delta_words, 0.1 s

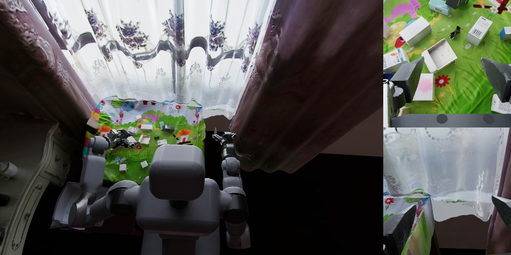R 228 1233 707, -6 25 97, 100 -2 7, 88. L -342 1296 651, 46 73 51, 71 4 -70, 68. Camera 1621, 2 87 50, 100 -2 0

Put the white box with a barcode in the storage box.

L right 25 down 13 away 9 tipnear 2 cw 5 tipleft 3 close 1
